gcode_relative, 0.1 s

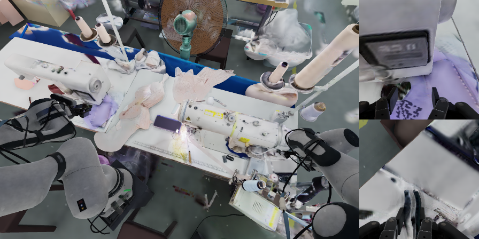R 662 -287 12, 1 15 -99, -94 35 4, 29. L 176 749 64, 66 21 -73, 27 -96 -4, 58. Camera 134 23 920, 34 26 -91, 61 -79 0

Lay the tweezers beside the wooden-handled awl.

T1 G91 G1 X-1.4 Y-1.2 Z4.4 A0.0 B0.0 C0.0 S0.1
T2 G91 G1 X0.0 Y0.0 Z0.0 A0.0 B0.0 C0.0 S58.2
